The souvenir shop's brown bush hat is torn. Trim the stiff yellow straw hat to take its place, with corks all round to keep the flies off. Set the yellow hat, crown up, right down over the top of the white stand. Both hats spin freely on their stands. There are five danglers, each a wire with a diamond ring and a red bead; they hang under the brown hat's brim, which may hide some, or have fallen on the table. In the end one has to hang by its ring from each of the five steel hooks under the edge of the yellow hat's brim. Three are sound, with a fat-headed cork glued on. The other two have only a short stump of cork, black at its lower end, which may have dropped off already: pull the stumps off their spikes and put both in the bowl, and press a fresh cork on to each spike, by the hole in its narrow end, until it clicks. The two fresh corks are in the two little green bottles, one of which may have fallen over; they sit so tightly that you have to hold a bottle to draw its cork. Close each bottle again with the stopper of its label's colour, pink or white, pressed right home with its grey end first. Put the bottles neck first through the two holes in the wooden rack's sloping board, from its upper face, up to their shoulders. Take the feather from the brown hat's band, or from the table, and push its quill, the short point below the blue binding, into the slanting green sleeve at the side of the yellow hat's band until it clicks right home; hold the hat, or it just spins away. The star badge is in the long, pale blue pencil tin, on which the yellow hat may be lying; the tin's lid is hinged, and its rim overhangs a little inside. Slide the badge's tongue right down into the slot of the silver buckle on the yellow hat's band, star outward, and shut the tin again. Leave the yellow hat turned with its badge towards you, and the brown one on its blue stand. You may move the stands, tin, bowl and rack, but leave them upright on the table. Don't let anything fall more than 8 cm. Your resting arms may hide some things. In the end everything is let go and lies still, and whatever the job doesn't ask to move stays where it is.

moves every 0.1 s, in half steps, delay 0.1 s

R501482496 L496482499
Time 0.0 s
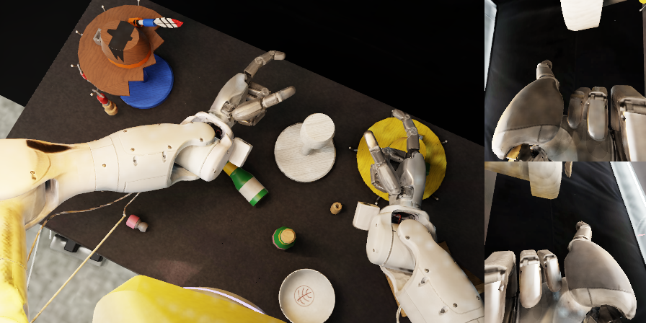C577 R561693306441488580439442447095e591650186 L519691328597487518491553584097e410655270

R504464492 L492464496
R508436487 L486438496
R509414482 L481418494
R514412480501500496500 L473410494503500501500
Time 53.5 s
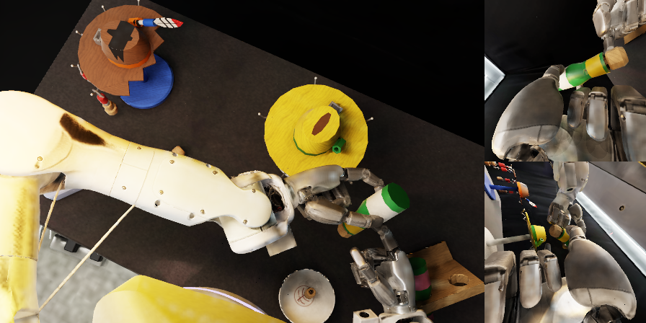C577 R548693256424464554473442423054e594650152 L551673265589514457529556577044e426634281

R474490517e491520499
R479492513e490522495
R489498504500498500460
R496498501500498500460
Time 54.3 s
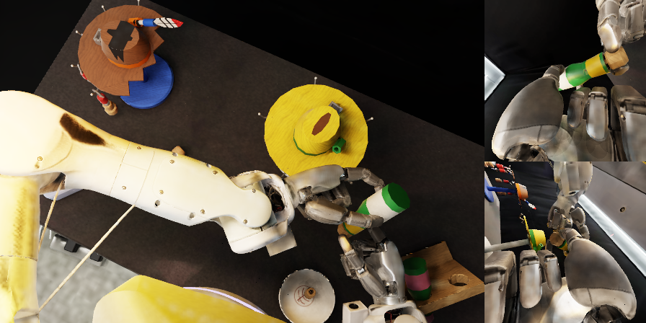C577 R543691259423464553473442423026e593653152 L551673265589514457529556577044e426634281

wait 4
R492510494
R486522490
R482528485
R482528485
R483528487e483528487
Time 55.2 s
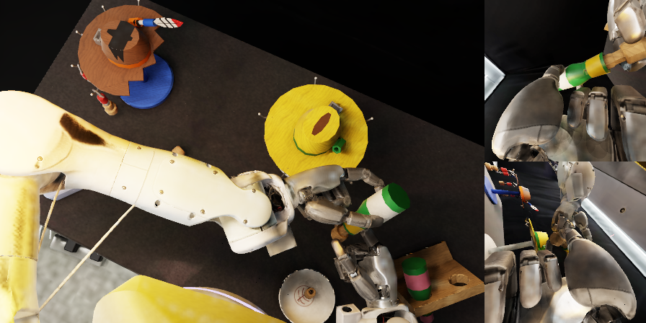C577 R540696257423464553473442423026e591656152 L551673265589514457529556577044e426634281

R483524489e482530483
R491516492
R497504499
hold
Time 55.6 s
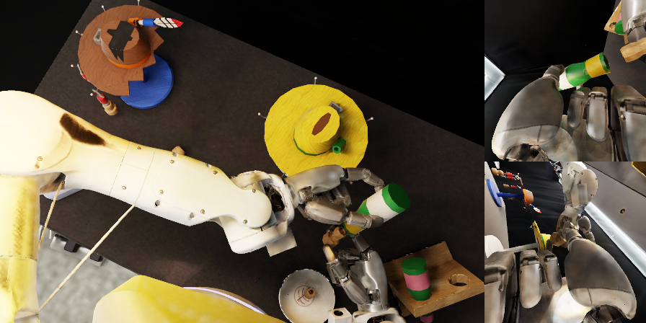C577 R538699255423464553473442423026e589659150 L551673265589514457529556577044e425634281

hold
R503500484 L488510502507504502490
R507500470 L475520502516508505490
R512502447 L454536501530516509490
R514500428 L439546502540524512490
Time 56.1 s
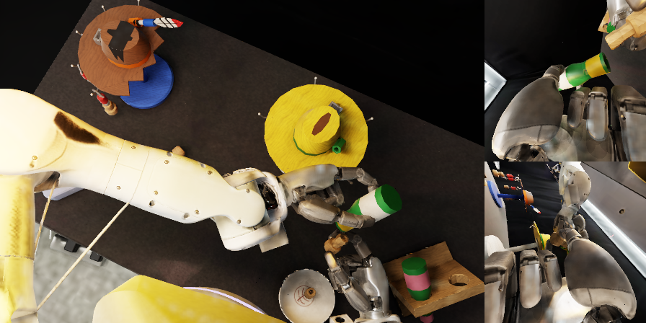C577 R539699249423464553474443423026e589657145 L545678266585523453533546582044e422630281

R514500423 L425558504550530517490
R514504423 L417564503554534517490
R510504444 L411568505553536520490
R506504462 L413568504553536520490
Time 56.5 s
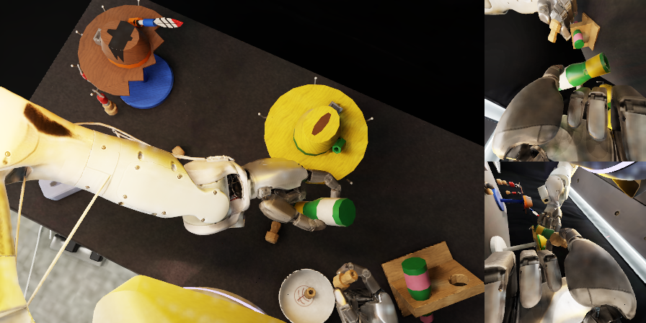C577 R542699234423464553473443423026e586653133 L528691267567554449550518585044e416622280

R502502482 L412568502551538521490
R499502496 L412568502549540521490
Re481514481 L411568505548540522490
Re475516477 L409570506548542524490
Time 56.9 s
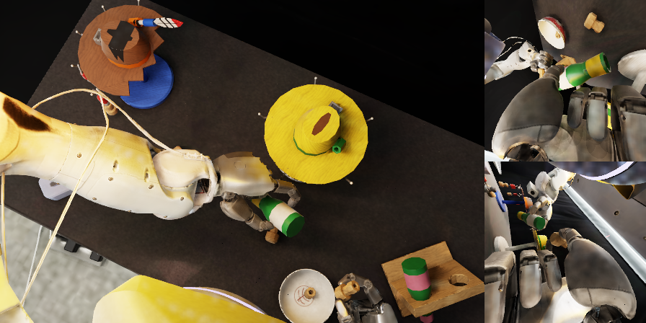C577 R543699233423464553473443422026e584653129 L508706268542581458573497568044e414614279

L408570504547544526490
L408570504545544527490
R499502496 L421568504536536524490
Re468520475 L434566504529530522490
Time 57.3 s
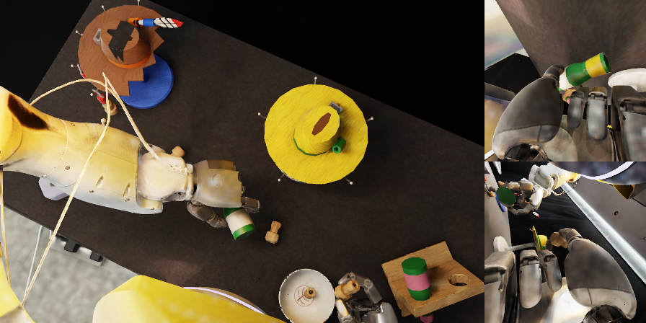C577 R543699232423464553473443423026e581655127 L491719269517596477590494543044e418610279

Re463524472 L465560501515518512490
R499504498 L490554501503504503490
L498538501
L499524498
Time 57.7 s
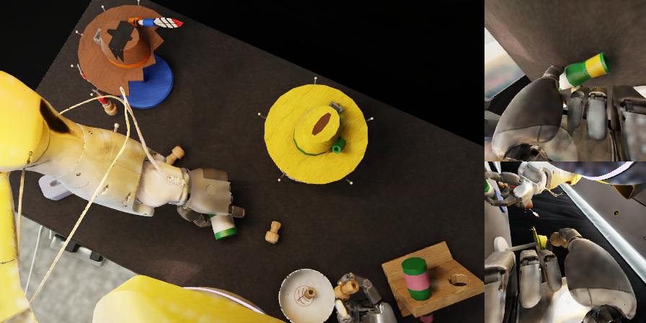C577 R542699232423464553474442423026e578657124 L485731270508598484595498532044e423613281

Re470518479 L502510499
Re472518480
hold
hold
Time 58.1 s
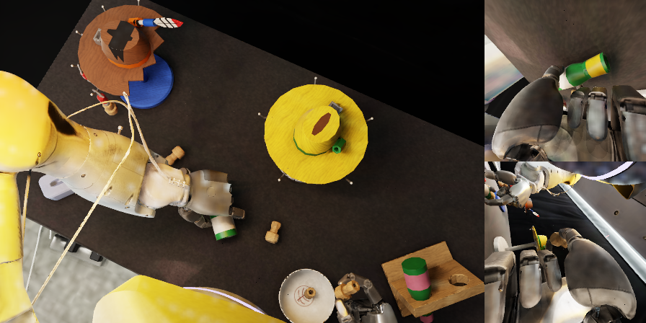C577 R542699232423464553474443423026e575659122 L485733270508598484595498532044e424615281

hold
L498502501500500500522
L498502501500500500522
L500500500500500500519
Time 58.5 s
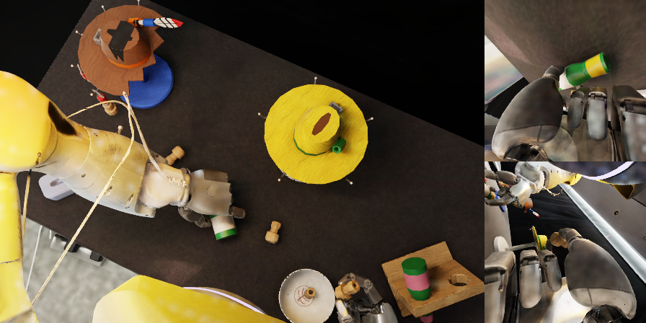C577 R543699232423464553473442423026e575659122 L485733270508598485595497532058e424615281

hold
hold
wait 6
L499482503
L497464503
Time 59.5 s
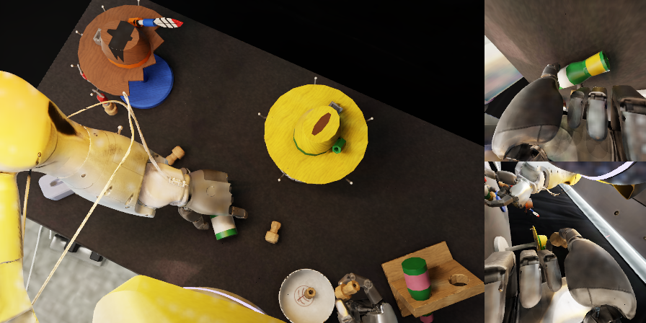C577 R543699232423464553473442423026e574659122 L485732270508598485595497532060e423615281

L477452514497492492500
L456448526494484483500
L422458539488472470500
L396470548484462459500
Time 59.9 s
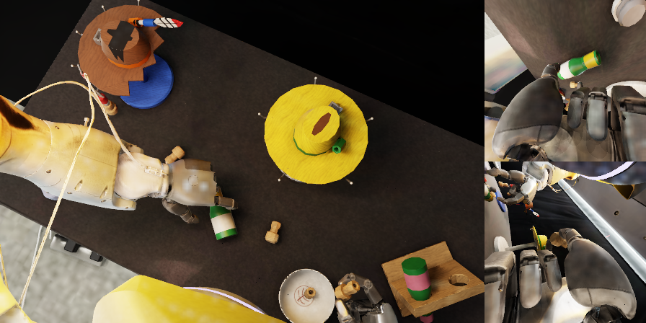C577 R543699232423464553473442423026e574659122 L477723274519597482591490541060e410610277

L387476553483458462496
L388478555482456466500
L392486556479454475500e382546401
L388492557473450484500e396550392
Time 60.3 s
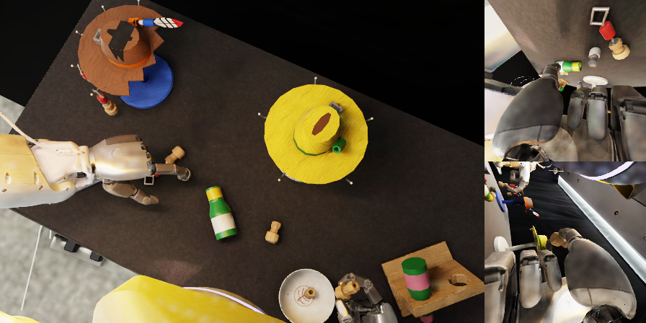C577 R543699232423464553473442423026e574659122 L454718285549585480569476569059e384615263

L389498559466448494494
L392504560463446502494
L399504562461446505500e517458524
L392504566461450511500
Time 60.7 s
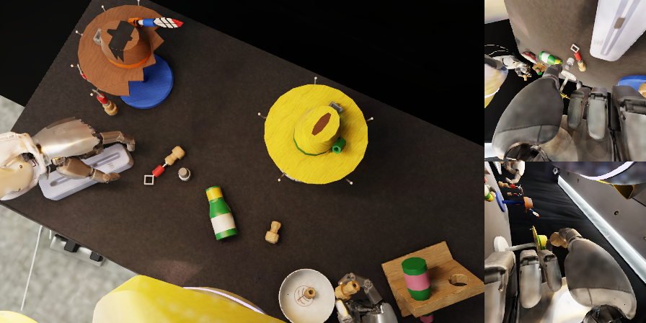C577 R543699232423464553473442423026e574659122 L429719297559578481534497594052e371619249

L407500569470452504494
L419496578480452498494
L437488593499454490500
L457478603516458486500
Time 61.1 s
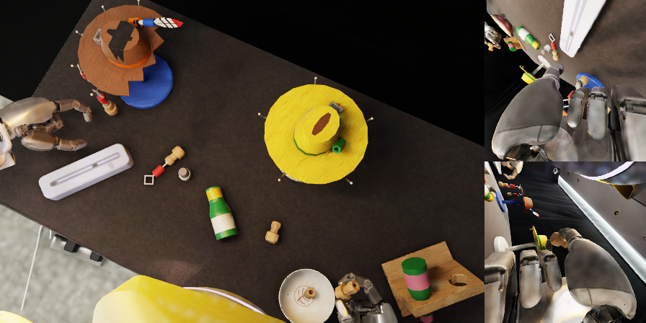C577 R543699232423464553473442423026e574659122 L409717316566575493494515599045e370622247

L470476597524464483500
L478476590528468482500
L488482565520478485495e505588465
L495486542514486491495e509558482
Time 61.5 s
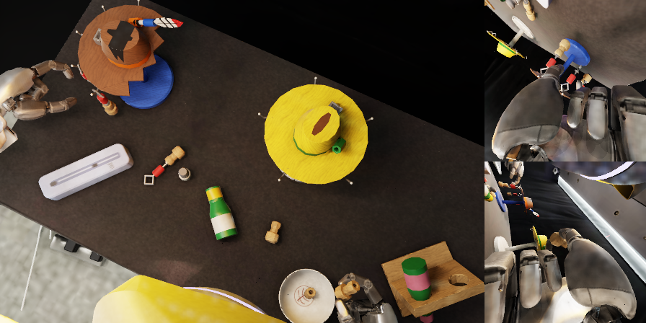C577 R543699232423464553473442423026e574659122 L404713335572566521473500596043e367639237

L496494520505492496500
L497500505
hold
hold
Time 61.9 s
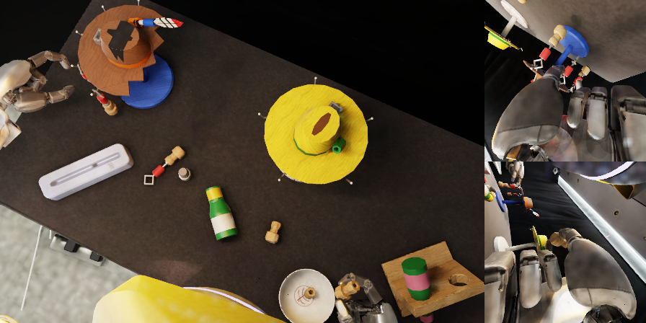C577 R543699232423464553473442423026e574659122 L403712337573564525469498595040e368644235

hold
hold
Le503526484
hold
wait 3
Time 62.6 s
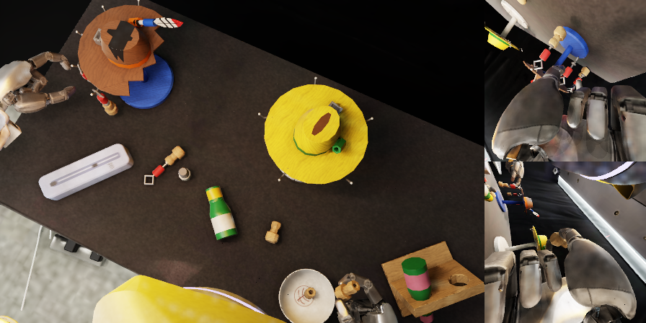C577 R543699232423464553473442423026e574659122 L403712337573564525469498595040e368646234

hold
L511502507
L523502513
L530500509503496501500
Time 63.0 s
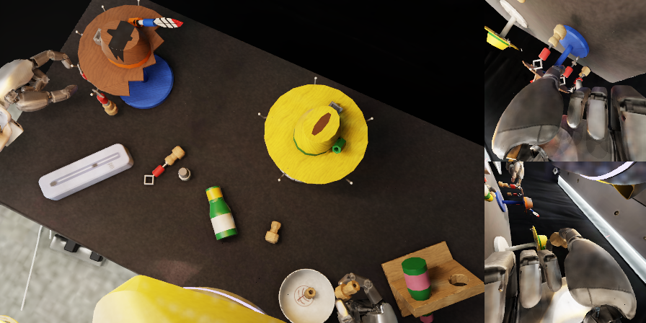C577 R543699232423464553473442423026e574659122 L405712338572564525469498595040e368648234

L518500502
hold
hold
hold
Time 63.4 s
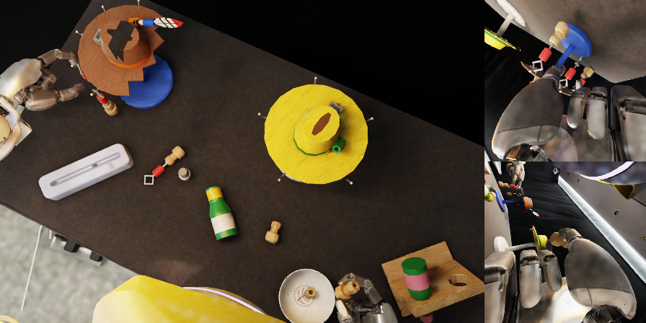C577 R543699232423464553473442423026e574659122 L408712339572564527468497595040e369650233

hold
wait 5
L515502501498498501500
L515502501
L504498501
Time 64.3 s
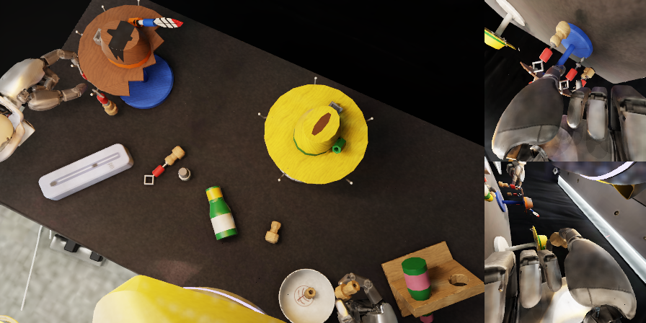C577 R543699232423464553473442423026e574659122 L409712339571565527467497594040e369650233

hold
hold
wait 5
L509502501501498502462
L509502501501498502462
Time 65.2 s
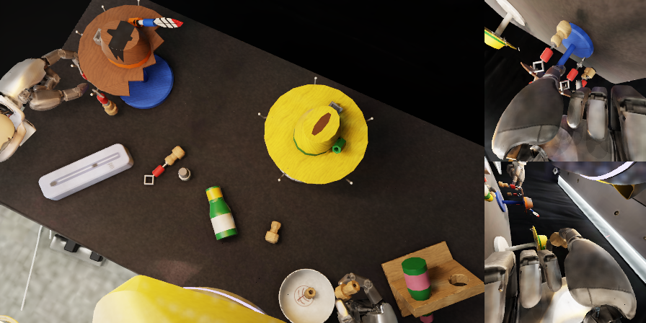C577 R543699232423464553473442423026e574659122 L410712339571565527466497594024e369650233

L502502499500500500493
hold
hold
hold
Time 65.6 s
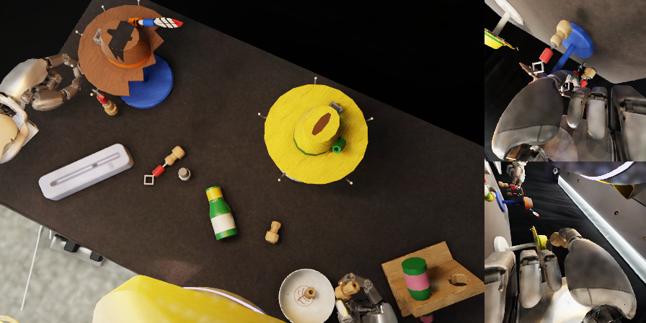C577 R543699232423464553473442423026e574659122 L411712339571565528466497594000e369651232

hold
hold
hold
hold
